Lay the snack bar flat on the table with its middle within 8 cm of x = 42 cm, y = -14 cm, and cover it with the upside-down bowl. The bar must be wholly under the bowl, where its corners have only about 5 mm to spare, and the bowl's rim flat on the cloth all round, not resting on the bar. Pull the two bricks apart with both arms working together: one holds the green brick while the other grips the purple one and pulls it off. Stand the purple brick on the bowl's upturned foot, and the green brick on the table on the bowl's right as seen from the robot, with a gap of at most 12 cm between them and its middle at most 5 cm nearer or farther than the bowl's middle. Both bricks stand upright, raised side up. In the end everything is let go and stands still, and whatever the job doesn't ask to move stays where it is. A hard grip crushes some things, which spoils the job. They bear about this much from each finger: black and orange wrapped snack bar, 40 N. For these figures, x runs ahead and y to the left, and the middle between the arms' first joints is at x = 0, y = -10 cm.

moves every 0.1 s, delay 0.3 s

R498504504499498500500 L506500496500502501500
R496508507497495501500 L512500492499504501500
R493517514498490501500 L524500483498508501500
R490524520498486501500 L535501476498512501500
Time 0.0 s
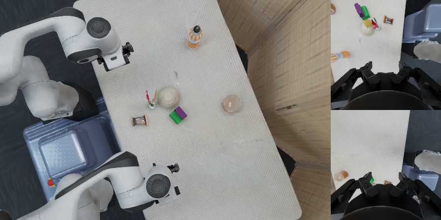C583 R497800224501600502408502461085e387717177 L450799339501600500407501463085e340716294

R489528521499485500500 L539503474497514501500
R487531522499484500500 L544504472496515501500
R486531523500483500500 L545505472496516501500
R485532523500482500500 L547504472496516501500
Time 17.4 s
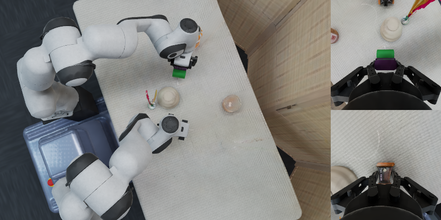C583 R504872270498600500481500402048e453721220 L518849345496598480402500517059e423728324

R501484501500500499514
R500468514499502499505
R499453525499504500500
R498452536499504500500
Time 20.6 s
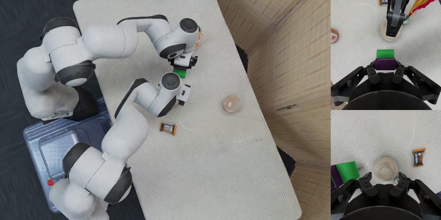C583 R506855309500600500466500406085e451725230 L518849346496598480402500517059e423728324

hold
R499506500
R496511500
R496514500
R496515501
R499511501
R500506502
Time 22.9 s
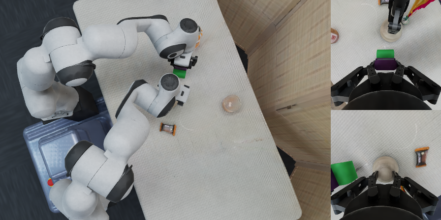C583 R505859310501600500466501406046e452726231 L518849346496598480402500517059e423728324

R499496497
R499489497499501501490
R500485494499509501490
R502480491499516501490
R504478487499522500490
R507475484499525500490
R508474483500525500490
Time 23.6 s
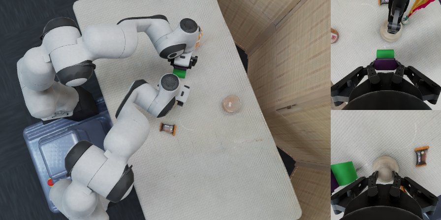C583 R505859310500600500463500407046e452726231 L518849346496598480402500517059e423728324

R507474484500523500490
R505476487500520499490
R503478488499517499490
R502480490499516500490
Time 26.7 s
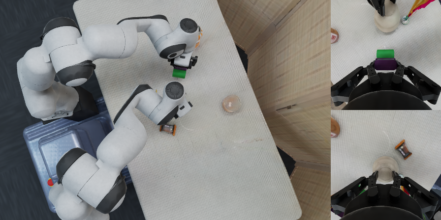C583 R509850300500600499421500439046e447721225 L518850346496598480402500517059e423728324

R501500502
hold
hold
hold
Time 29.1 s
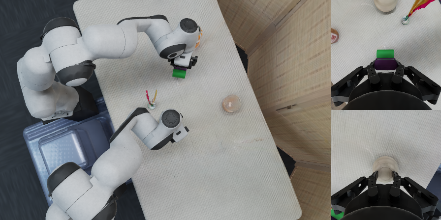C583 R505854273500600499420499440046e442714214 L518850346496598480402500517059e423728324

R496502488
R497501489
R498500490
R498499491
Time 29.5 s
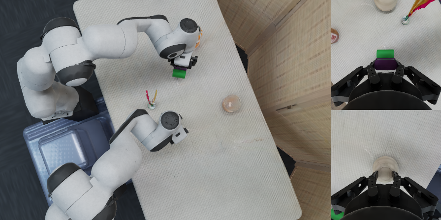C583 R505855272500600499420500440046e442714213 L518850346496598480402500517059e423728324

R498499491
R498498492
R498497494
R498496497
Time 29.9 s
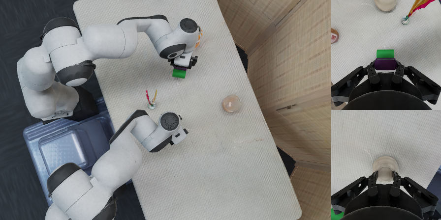C583 R505856271500600499421500439046e442714213 L518850346496598480402500517059e423728324

R498496499
R498497501
R499499501
hold
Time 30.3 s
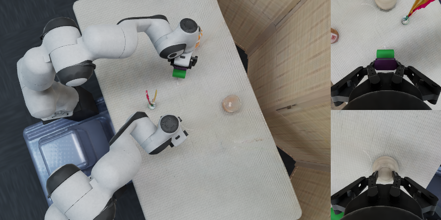C583 R505856269500600500421500438046e442714212 L518850346496598480402500517059e423728324

R499502501
R499502501
R500502501
R500501502
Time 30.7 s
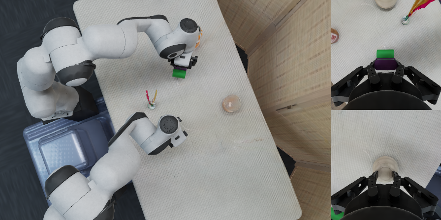C583 R504855269500600500421500438046e441713212 L518850346496598480402500517059e423728324

R500501502
R500501502
R500501502
R501504502
R502506502
R502509502
R502511502
R502512502
R501512502
R501509502
R501506502
R502504503
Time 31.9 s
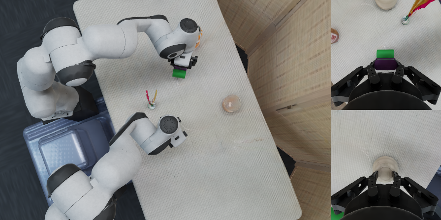C583 R504857269500600500421500439046e442714213 L518850346496598480402500517059e423728324

R502503503
R501502502
R501502502
R501502501
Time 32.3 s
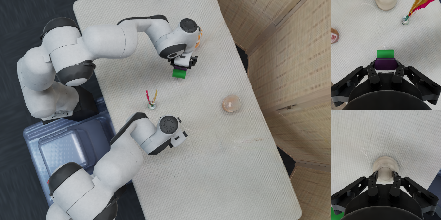C583 R504859269500600500421500439046e443715214 L518850346496598480402500517059e423728324

hold
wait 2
R501501501500500500539 L500498493500499500490
R501501501500500500539 L499495486500498500490
R500501500500500500539 L499489473500495500490
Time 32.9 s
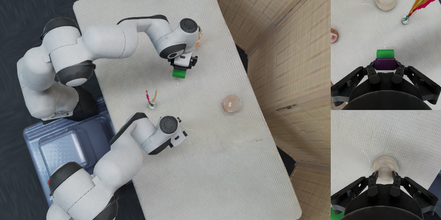C583 R504859269500600500421500438046e443715214 L518850346496598480402500517059e423728324

R501500500500500500532 L498484462500494500490
R501498500500500500522 L495481458500493500490
R502492499500500500513 L492478454500493500490
R502488497 L490477454500492499490
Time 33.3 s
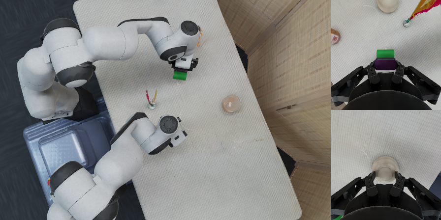C583 R504860269500600500421500438067e444715214 L519849342496598479401499515059e423727323

R501484494501501501500 L488477453500491499490
R500485493 L488482467500494499490
R502485483504501504500 L487484466500494500490
R504486473507502507500 L488486464500493500490
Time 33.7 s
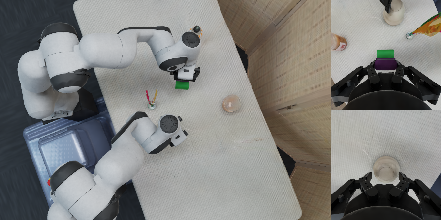C583 R505859270501600500421501438085e444715215 L520844328498598479400499507059e421725318

R507487464509503509500 L488486458500492500490
R503489468506502507500 L489489466500494499490
R501492467508502508500 L489490464500494499490
R499495468510502509500 L489492462500493499490
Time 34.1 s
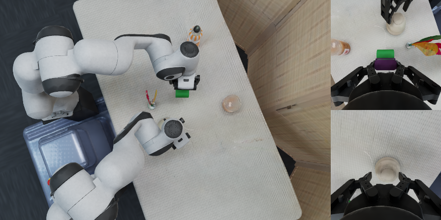C583 R508857268497600506420502440085e444715213 L520840318499598479400499501059e417722314

R500496464512502510500 L489492457500492500490
R499496470508501508500 L489493467500494500490
R501497469509501508500 L489494465500494500490
R501497470511502509500 L490495463500493499490
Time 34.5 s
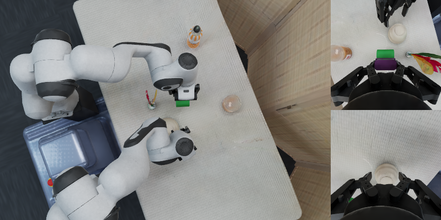C583 R511857260490598516418501443085e445714209 L520839306501598479400499494059e415720311

R504498468513502510500 L490496458500492499490
R504498474510501508500 L490496467500494499490
R507500473510502508500 L489497465501494500490
R508501474512502509500 L490497464501493500490
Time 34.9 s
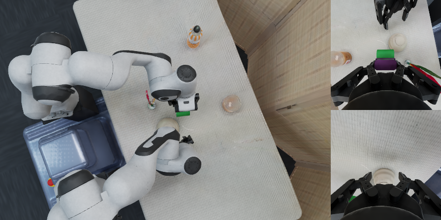C583 R513857252484595526416501445085e447714207 L520838295502598479401499487059e414719308

R510502471514502510500 L490498459501492500490
R508502477511502508500 L491498469501495499490
R510502475511502508500 L491501468501495499490
R509502475512502508500 L491505468501494500490
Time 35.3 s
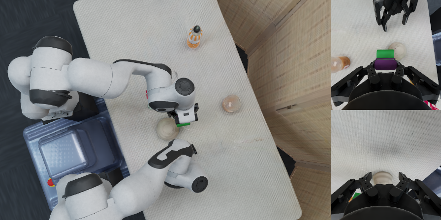C583 R516858243478590537415501447085e451715204 L519838283503598479402499480059e414719305

R510502473514502509500 L492508463501493500490
R508501478511502507500 L493507472502495500490
R508501479510501507500 L495512470502495500490
R507501482510501507500 L496517469502494500490
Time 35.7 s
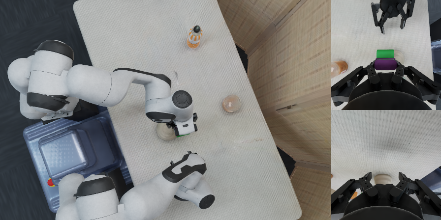C583 R519859236474584547413501450085e457717201 L518839272505598478404499474059e414719302

R507500482511501507500 L497521464502493499490
R505500486508501506500 L497517473502495499490
R504500487506501505500 L498519471502495499490
R502498491505500504500 L499520470502495500490
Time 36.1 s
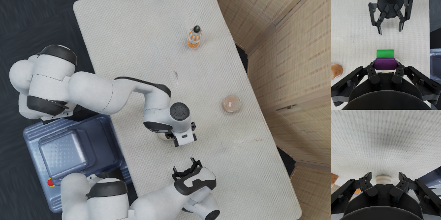C583 R522860229470577556412501452085e463721199 L517841261506597479406499467059e415720299

R501497493505500504500 L500522465502494500490
R499496495504500503500 L501517473502496500490
R498496495503500503500 L502519474502496499490
R497496496502500502500 L504520479502496499490
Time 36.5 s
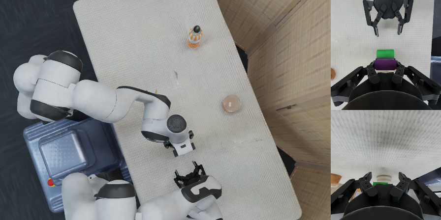C583 R524861225469573560412501453085e467723197 L516847252507598479408499461059e418723295

R497495497 L504520481502496499490
R497495498 L504519483502496499490
R496495498 L505513489
R497495498 L505512494
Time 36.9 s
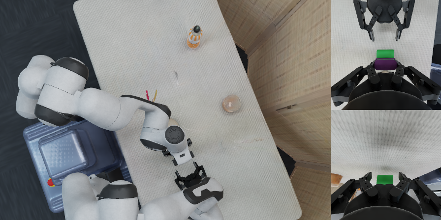C583 R525861225468572561411501454085e468724197 L515853243508598480410498456059e421726291

R498497498 L505510497
R498498499 L505510499
R499498499 L504510498
R499499500 L504510498
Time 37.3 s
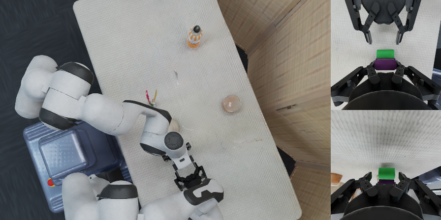C583 R524860224468571563411500454085e468724197 L515857239509598480412498453059e424729289

L504510498
L504510499
L504509500
L504506501
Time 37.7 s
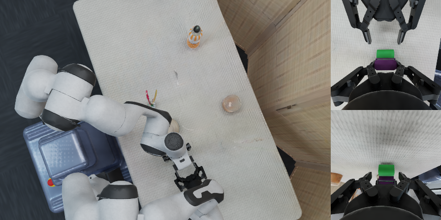C583 R524860224467571563411500454085e468724196 L516860238509598480412498452059e425730288

L503503501
L503501501
L503501501
L502501500
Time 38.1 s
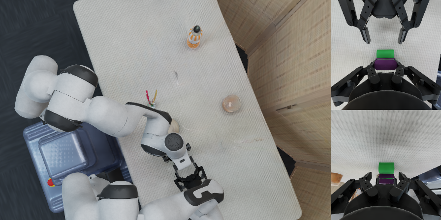C583 R524860224467571563411500454085e468724196 L516862238509598480412498452059e426731288

hold
hold
hold
hold
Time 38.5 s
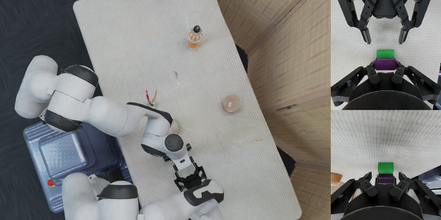C583 R524860224467571563411500454085e468724196 L516862238509598482412500453059e427732288

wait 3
R497504504
R496508507
R492518514
R489527521
R489532524
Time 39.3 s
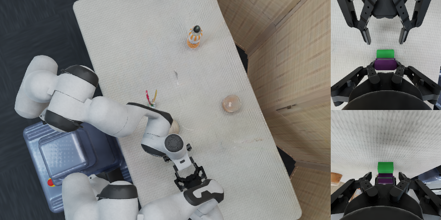C583 R524860224467571562412500453085e468724197 L517862238510598482412500453059e427732288

R490534523
R493529517
R497523512
R500516506500503498500
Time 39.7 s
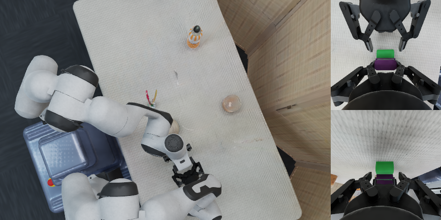C583 R521864229465570562412499452085e469725198 L517862238510598482412500453059e427732288

R503512503500503498500
R503509502500503498500
R503509502500502498500
R503509502500502498460
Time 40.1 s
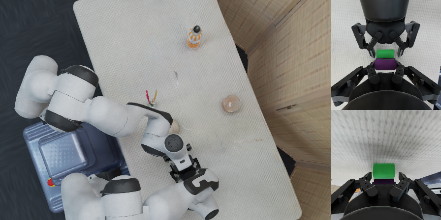C583 R518868233464570562413498452085e471727200 L517862238510598482412500453059e427732288

R503509502500502498460
R502508502500502499460
R500506501500501499460
R500503500501501500460
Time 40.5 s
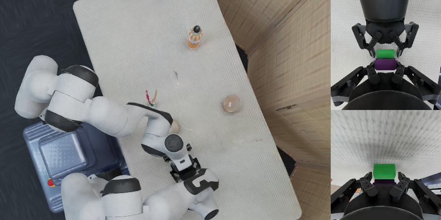C583 R519869233465571562412499452076e471727200 L517862238510598482412500453059e427732288

R500503500500501500460
R500503500500501500460
R500503500500501500460
R500503500
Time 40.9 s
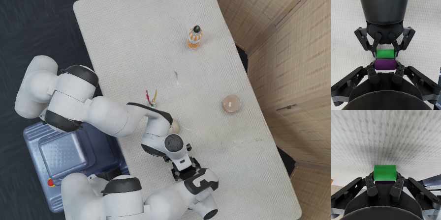C583 R519870233467571562412500453060e472727201 L517862238510598482412500453059e427732288

R500503500
R500503500 L499497501
R500503500 L498493501
R500503500 L497489502
R500503500 L496484502
R500503500 L496480502
R500503500 L496476502
R500503500 L496471502
R500503500 L496468502
R499503500 L496465502
R499503500 L496463502
R499504499 L496464501
R499504499 L495465501
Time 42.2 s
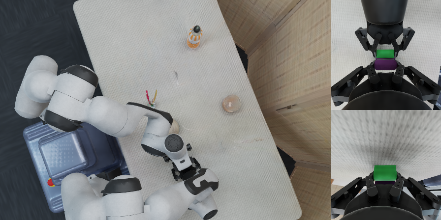C583 R519870233467571563412500453060e472727200 L517862238510598482412500453059e426731288

R498504499 L494470501
R498503499 L492476503
R498503499 L491482503
R498503499 L491485504
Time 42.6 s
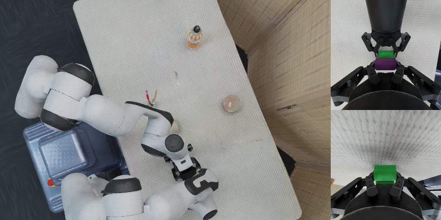C583 R519870234468571563411500454060e472727200 L518856238511598482412501453059e424729288

R498503499 L491487504
R498503499 L491487504
R498503499 L491487504
R498503499 L492488504
